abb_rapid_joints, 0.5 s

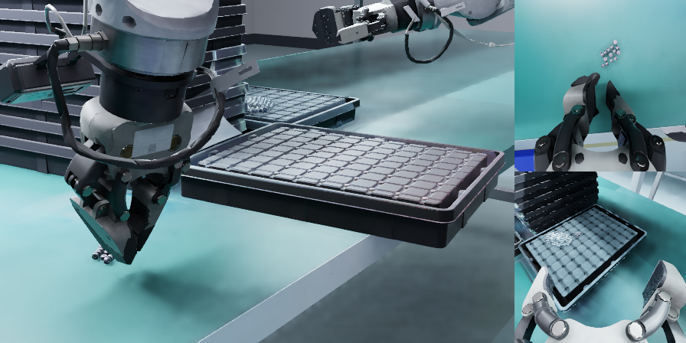R joints -134 -77 114 -106 -81 -31 -21, 260 -342 123, 93 26 -24, 27 -96 2, 121. L joints 66 -54 -61 -82 53 -22 -62, 422 280 30, 22 -19 -96, -64 -77 0, 8. Camera 288 767 233, 6 -96 -29, -100 -7 0
T_ROB_R: MoveAbsJ [-133.7,-77.5,113.5,-106.4,-81.0,-30.6,-20.9], vmax, fine, tool0;
T_ROB_R: g_MoveTo 120.6;
T_ROB_L: MoveAbsJ [66.1,-54.0,-60.9,-82.3,53.2,-22.5,-62.5], vmax, fine, tool0;
T_ROB_L: g_MoveTo 7.7;

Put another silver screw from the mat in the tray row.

T_ROB_L: MoveAbsJ [63.9,-56.7,-59.3,-78.1,55.2,-23.0,-60.7], vmax, fine, tool0;
T_ROB_L: g_MoveTo 7.4;
